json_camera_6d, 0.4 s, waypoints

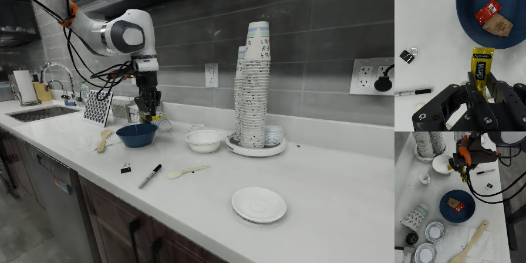R -173 -56 789, 4 93 37, 39 -36 85, 24. Camera 337, -5 -94 -32
{"arm": {"position": [-0.173, -0.056, 0.789], "rotation": [-0.921, -0.113, 0.374, 0.389, -0.356, 0.850], "gripper": 0.024}}

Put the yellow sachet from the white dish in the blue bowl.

{"arm": {"position": [-0.242, -0.062, 0.867], "rotation": [-0.920, -0.080, 0.385, 0.389, -0.325, 0.862], "gripper": 0.000}}
